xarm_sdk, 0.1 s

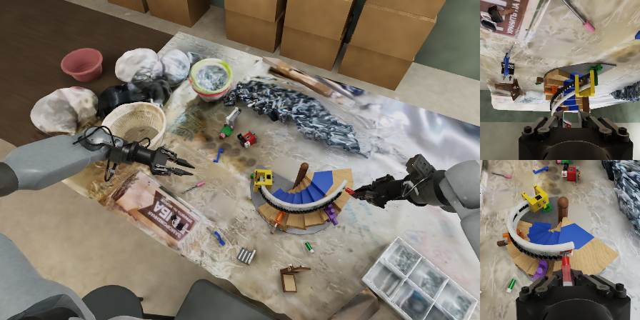R 597 -184 202, 14 49 -86, 97 -25 1, 15. L 470 297 166, 28 -89 -36, 95 30 0, 25. Camera 135 -39 949, 47 23 -85, 44 -90 0
right.set_servo_cartesian([596.6, -184.1, 201.8, 179.4, -30.6, 75.6])
right.set_gripper_position(143)
left.set_servo_cartesian([470.1, 297.0, 166.5, 179.7, 68.7, 107.0])
left.set_gripper_position(234)

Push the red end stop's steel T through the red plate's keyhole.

right.set_servo_cartesian([598.2, -186.5, 199.8, 179.5, -30.4, 75.7])
right.set_gripper_position(0)
left.set_gripper_position(241)
